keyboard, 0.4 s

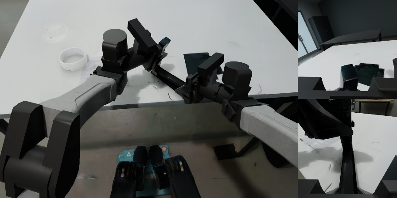R 130 510 421, -69 31 66, 70 4 71, 34. L 56 417 502, 80 1 60, 57 27 -78, 27. Camera 521, 3 80 59, 100 -3 0

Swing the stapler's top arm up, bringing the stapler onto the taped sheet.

R> x34 L> a10 f2 w9 k6 l7 x3
